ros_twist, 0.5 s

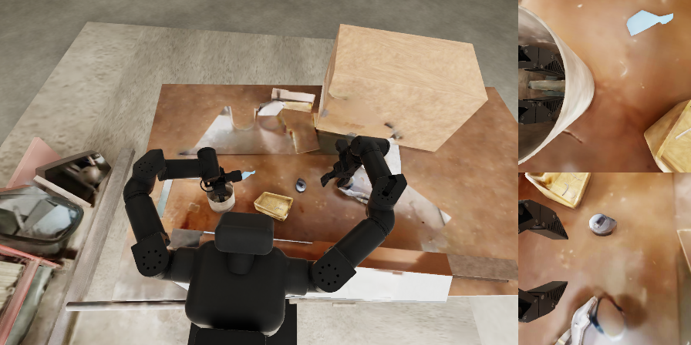R 495 -374 130, -2 16 -99, 14 -98 -16, 73. L 420 157 26, 0 0 -100, -95 -31 -1, 35. Camera -150 -45 1297, 51 2 -86, 8 -100 2

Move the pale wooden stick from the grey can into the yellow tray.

right_twist: {linear: {x: 0.000, y: 0.000, z: 0.000}, angular: {x: 0.00, y: 0.00, z: 0.00}}
right_gripper: {position: 0.074}
left_twist: {linear: {x: 0.001, y: 0.001, z: 0.000}, angular: {x: 0.00, y: 0.00, z: 0.00}}
left_gripper: {position: 0.000}
